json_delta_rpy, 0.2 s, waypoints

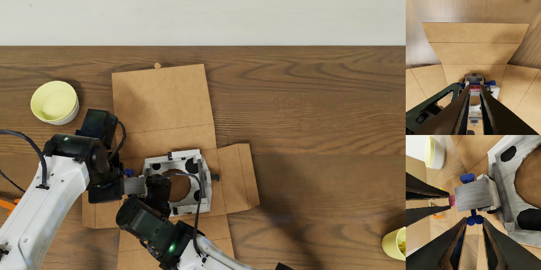R 275 172 52, 45 55 -70, -10 -75 -66, 27. L 315 205 85, 1 -2 -100, 99 14 1, 17. Camera 151 3 818, 37 0 -93, 1 -100 0

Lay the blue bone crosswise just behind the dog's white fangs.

{"right": {"position": {"x": -1.1, "y": 1.0, "z": -4.0}, "rotation": {"roll": 0.1, "pitch": 0.0, "yaw": 0.4}, "grip": 0.00}, "left": {"position": {"x": -1.9, "y": 4.8, "z": -8.1}, "rotation": {"roll": -8.9, "pitch": -1.0, "yaw": 0.1}, "grip": 0.00}}
